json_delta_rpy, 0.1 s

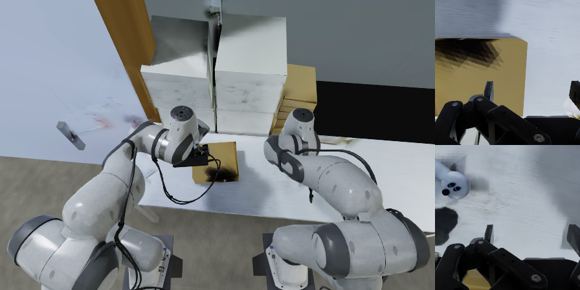R 375 -283 179, 0 0 -100, -11 99 0, 88. L 345 107 238, 0 -1 -100, -5 100 -1, 88. Camera -94 10 1211, 46 -1 -89, -1 -100 0

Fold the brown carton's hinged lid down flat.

{"done": true}
